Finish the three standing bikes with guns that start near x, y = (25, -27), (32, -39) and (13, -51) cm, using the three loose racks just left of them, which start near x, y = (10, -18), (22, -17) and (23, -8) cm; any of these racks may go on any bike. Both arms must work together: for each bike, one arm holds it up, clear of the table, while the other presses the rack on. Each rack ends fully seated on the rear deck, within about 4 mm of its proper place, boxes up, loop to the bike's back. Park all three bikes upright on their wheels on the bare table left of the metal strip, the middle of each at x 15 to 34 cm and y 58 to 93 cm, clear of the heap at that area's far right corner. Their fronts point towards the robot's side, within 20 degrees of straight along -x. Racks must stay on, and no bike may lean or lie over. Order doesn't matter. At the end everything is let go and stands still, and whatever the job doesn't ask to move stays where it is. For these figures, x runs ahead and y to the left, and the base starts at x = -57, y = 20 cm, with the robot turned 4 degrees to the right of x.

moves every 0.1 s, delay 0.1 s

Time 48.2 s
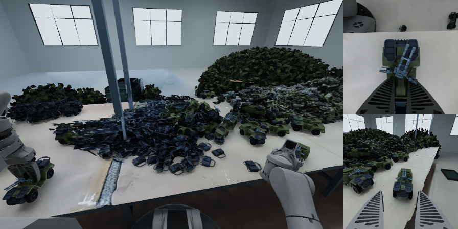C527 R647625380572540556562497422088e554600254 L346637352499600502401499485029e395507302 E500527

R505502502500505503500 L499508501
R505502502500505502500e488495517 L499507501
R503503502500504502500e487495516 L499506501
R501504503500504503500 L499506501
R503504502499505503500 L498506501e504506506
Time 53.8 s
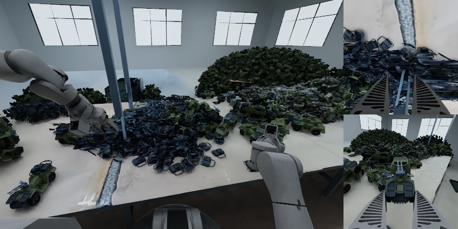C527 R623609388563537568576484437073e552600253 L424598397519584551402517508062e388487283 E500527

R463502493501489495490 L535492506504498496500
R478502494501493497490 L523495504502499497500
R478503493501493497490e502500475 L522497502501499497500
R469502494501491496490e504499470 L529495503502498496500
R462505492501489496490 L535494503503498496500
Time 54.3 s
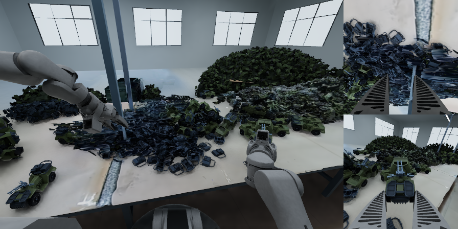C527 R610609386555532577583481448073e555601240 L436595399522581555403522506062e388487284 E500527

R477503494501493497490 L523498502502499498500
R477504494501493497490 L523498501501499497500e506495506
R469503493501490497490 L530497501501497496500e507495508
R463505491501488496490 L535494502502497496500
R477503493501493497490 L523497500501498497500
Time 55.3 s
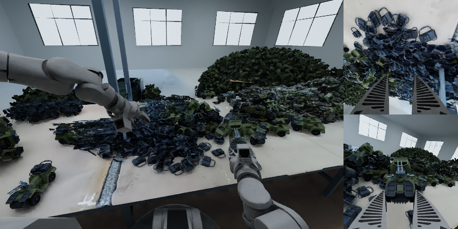C527 R580613380531524592593473475073e566596217 L465591400527574562406535498062e393485291 E500527

R469503492501490498490 L529501495498496497500
R463506490501488497490 L535502494498496496500
R476503492500492498490 L523504495499498497500
R475504492500492498490 L522505492498498497500e506504511
R468504491501490498490 L528504490497496497500
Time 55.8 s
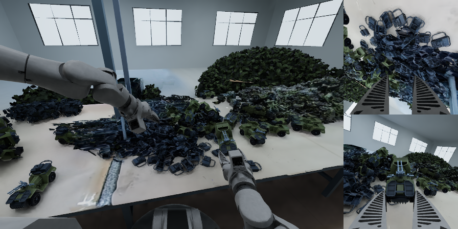C527 R566614377518522596595470489073e572593212 L477590399527574562409541491062e398485296 E500527

R462505489501488498490 L534506488496495497500
R476505492500493499490 L523506491497497498500
R476504492500493499490 L521506488497497498500
R468503490501490498490 L526506484496496498500
R462504488501488498490 L531507481495496498500
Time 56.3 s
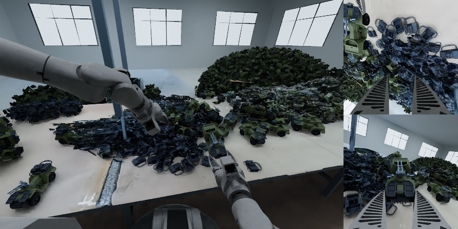C527 R551615373503520598595468504072e577591209 L490591394526576560412544481062e404484302 E500527

R476504491500492498490 L521507486496498499500
R476503491500492498490 L518507483495498500500
R468502489500490499490 L521506477494496500500
R462501487500488499490 L525507474494496500500e517503513
R475500491500492499490 L516507482496498500500e510504510
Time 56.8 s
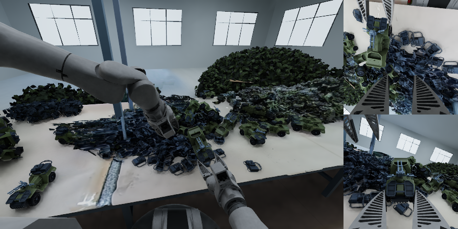C527 R536617368487520597592466520072e582589207 L500593385523580555414544472062e411483307 E500527

R479498492501493499490 L511508481495499501500
R477498492501492499490 L510505480495499502500
R477499491500493499490e502498498 L511503480496499501500
R481499493500494499490e500499498 L509503483497499501500
R484499494500495500490 L507503486497499501500
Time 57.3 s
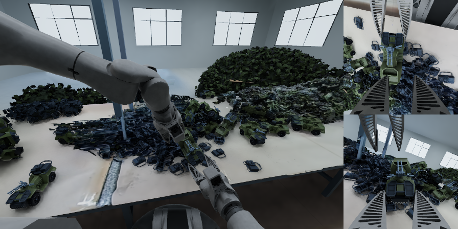C527 R526617364476520595588464530072e585588207 L504595376520584550415540467062e416483310 E500527

R488499495500496500490 L507502489
R490499495500497500490 L505502491498500501500
R490499496 L504502492
R490498496500497500490 L503502493498500500500
R492498498 L503502492
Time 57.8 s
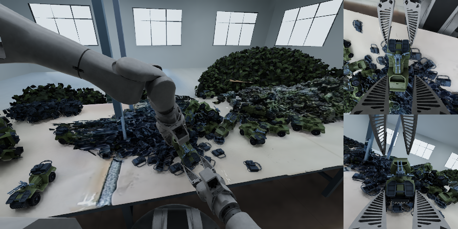C527 R522617362472520594587464534072e586587207 L506595373518586548414538465062e418482311 E500527

R493498498500498500490 L503501492498499501500
R493498498500498500490 L503501493
R495499498 L503501496
R497499499 L502501498
R498499499 L502501498
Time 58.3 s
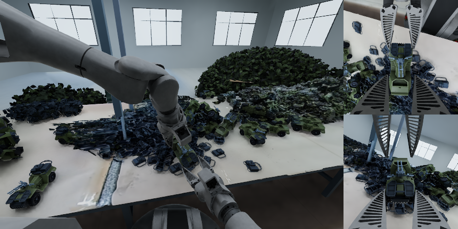C527 R520616362470520593586464536072e586587207 L507595371517587547415537463062e420482312 E500527

R498499500 L501501498
L501501498
L501501498
L501501498
hold
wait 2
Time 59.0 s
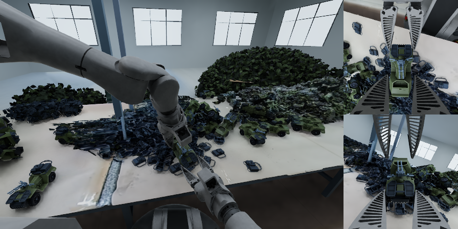C527 R520616362470520593586464536072e588587208 L507595370517587547414537463062e420482311 E500527

B503496505
B504492511
B506487516
B507483518
B508481520
B508480520
B508480520
B508480520
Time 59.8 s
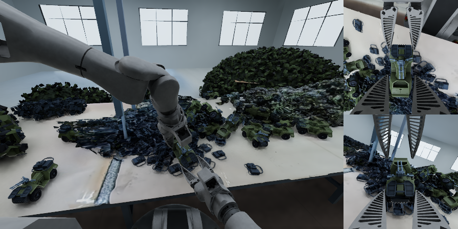C527 R521617364468520592585464538072e591588211 L508596372516587547415537462062e422483312 E500527

B509480519
B509480519
B509480519
B508479519
B508479520
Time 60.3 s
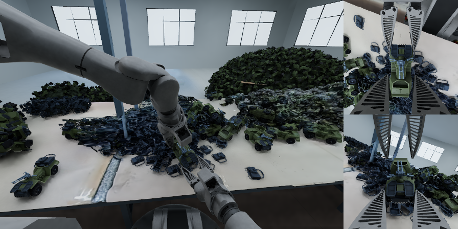C528 R520620361468520592585464538072e590591208 L508599369516587547415537462062e422486309 E500527

B508479520
B508479520
B508480520
B508480520
B509480520
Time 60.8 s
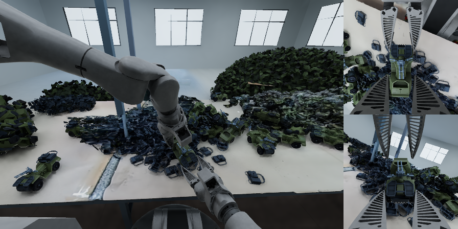C527 R521619361469520593586464537072e590590207 L508598369517587547415537463062e422485310 E500527

B509480519
B509479519
B508479519
B508479520
B508479520
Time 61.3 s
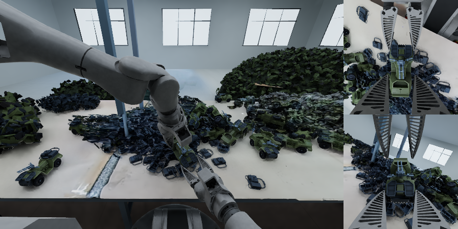C527 R519617367468520592585464538072e589588214 L506596375516587547415537462062e420483315 E500527

B508479520
B508480520
B508480520
B508480519
B508479519
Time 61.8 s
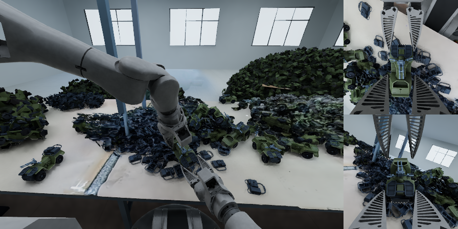C528 R521618359469520593586464537072e590589205 L509597367517587547415537462062e422484307 E500527

B508479519
B508479520
B508479520
B508479520
B508479520
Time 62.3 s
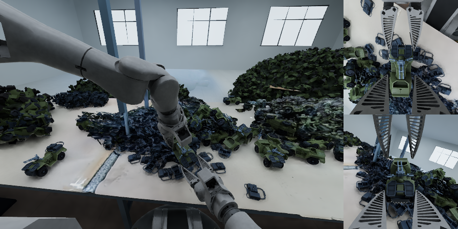C527 R520619363470520593586464536072e587590209 L508598371517587547414537463062e421485313 E500527

B508479519
B508479519
B508479519
B508479520
B508479520
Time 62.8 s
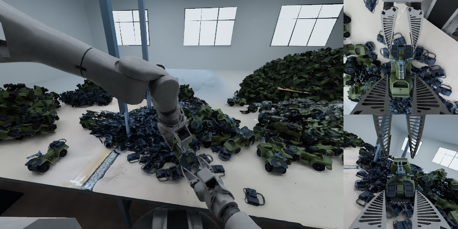C527 R525617362468520593585464537072e594588208 L512596370516587547415537462062e426483310 E500527

B508480520
B508480520
B508480520
B508479520
B508479519
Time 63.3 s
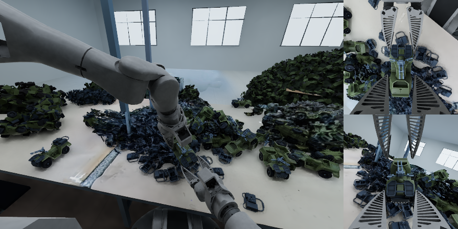C527 R521617364469520593586464537072e590589210 L508597372517587547415537462062e422483313 E500527

B508479519
B507483514
B505488508
B503493504
hold
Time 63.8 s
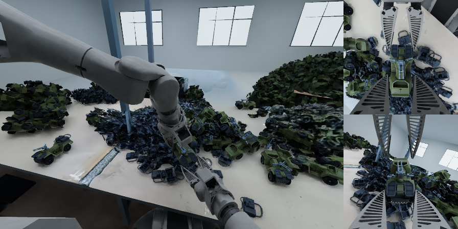C527 R521616363469520593586464536072e588587209 L509595372517587547415537463062e422482313 E500527

hold
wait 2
L501505504
L502509507
L503519514500501500500
L504526517
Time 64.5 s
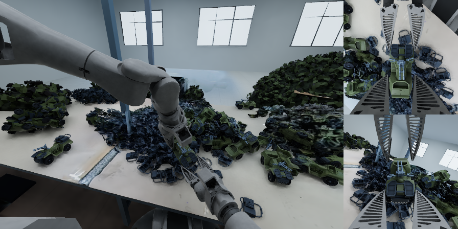C528 R521618359469520593586464536072e589589205 L510601370517587547415537463062e424486310 E500527

L504528516500502500500
L505526514
L504524512
L504522510
L503516507
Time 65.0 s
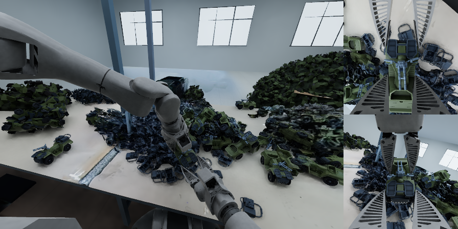C528 R521618359469520593586464536072e589589205 L512612377518587547414537464062e427493315 E500527

L502511504
L501505503500500500460
L500502501500500500460
L500501501500500500460
L500501501500500500472
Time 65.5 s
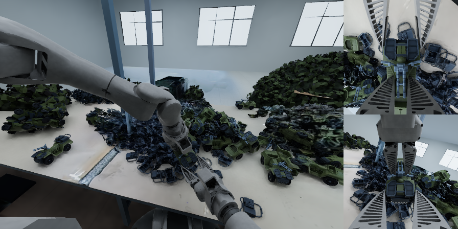C528 R521618359469520593586464536072e589589205 L512615378518587546414537464029e429495316 E500527

L500501501500500500472
L500500501500500500472
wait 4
R500500500500500500524
R500500500500500500524
R500500500500500500522
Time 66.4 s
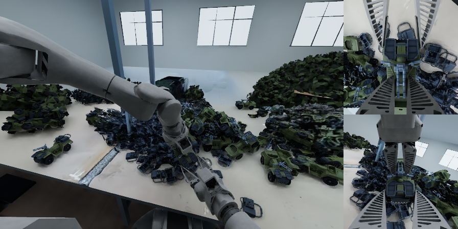C528 R521618359469521593586464536090e589589205 L512615378518587546414537464029e429495316 E500527

R500500500500500500505
hold
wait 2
R501499496
R502498493
R507498480500498500500 L500500500501502501490
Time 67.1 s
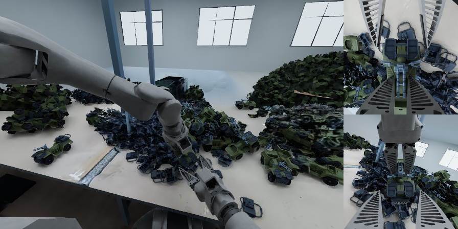C528 R522618358469520593586464537094e591588203 L512615378518587546414537464029e429495316 E500527

R511497469499497500500 L500499500501503501490
R506501475
R505504476497493502500 L499497501503506502490
R510504474497488504500 L498497501506511504490
R511510470495484503500 L499495500507515505490
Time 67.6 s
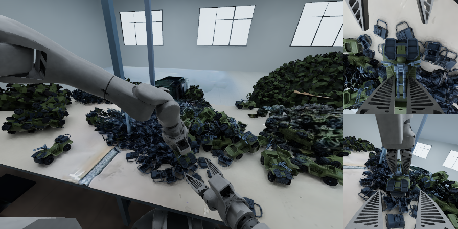C528 R527615347459520589583466545094e601578199 L512615378519585548410535474029e429493315 E500527

R514516472493482502500 L499493501507517505490
R519517475492482500500 L499493501507518505490
R523519478491482498500 L499494501507518505490
R527520480490484497500 L499495500507517505490
R531520483489487495500 L499495500506517505490
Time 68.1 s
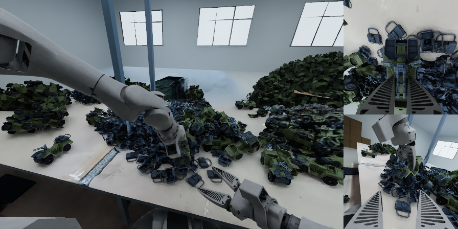C528 R537620338435530570565474572094e617565202 L512614378527581551404528506029e426489313 E500527

R521515488492492496500 L499496500504511503490e492497496
R522514490492494496496 L498495502504510503490e492498496
R530514491490493494500 L499497501504512503490
R529515491490494494500 L498498500503511503490
R529515490490495494500 L498496502504511503490
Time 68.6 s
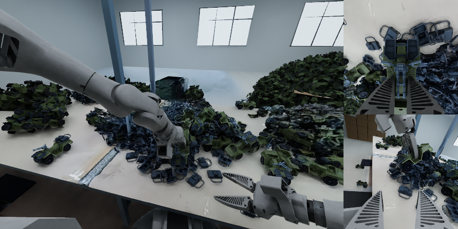C528 R550625334429545555552479583090e624558208 L512613377534580550407522528029e424487311 E500527

R534514490489495493500 L498496503504513504490
R533514491489495493500 L497497502504512504490
R533513491489496493500 L497496503504511504490
R536511491488497492500 L498496502504512504490
R533510492489497492500 L498496502505511504490
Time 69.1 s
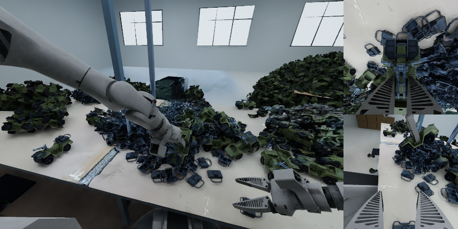C528 R566630330432562540542488590090e628554214 L512611378540579547414514549029e424484309 E500527

R528508492491498493500 L497496502504510504490
R524506494492499495500e503499509 L498496501503508503490
R521506494493499495500e502501508 L498496502503507503490
R519503498495499495500 L498498501503506502490
R515502499496500497500 L498498502502504502490
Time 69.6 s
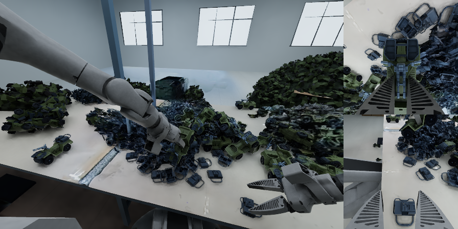C528 R577632327437572529538496593090e631552219 L512610378543578546421507561029e424482308 E500527

R513503498497500497500 L498498502501503501490
R511502499497500498500 L498498502502503501490
R509503498497500498500 L497498502502502502490
R509502498497500498500 L498498501501502501490
R509501498498500498500 L499498500501503501490
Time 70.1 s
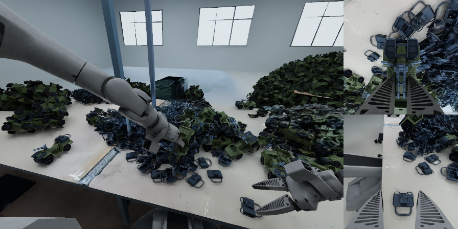C528 R581632327439575525537499593090e631551221 L512610378543578545424505565029e424481307 E500527

R509502498498500498500 L498498501501502501490
R507503498 L498499502
R505503499 L498499502
R503503499 L498500502
R503502499
